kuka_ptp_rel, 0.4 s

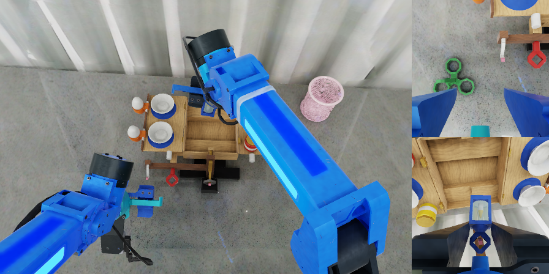R joints 27 136 124 -50 4 30, 525 -10 188, 44 11 -89, 6 99 15, 30. L joints -16 95 45 -19 -6 168, 330 169 113, 38 0 -92, -4 -100 -1, 62. Camera 145 4 802, 42 0 -91, 1 -100 1

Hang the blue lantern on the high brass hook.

R: PTP_REL {A1 2.25, A2 -5.41, A3 -14.36, A4 15.82, A5 8.51, A6 -2.31}
R: GRIP(0.0)
L: GRIP(61.8)
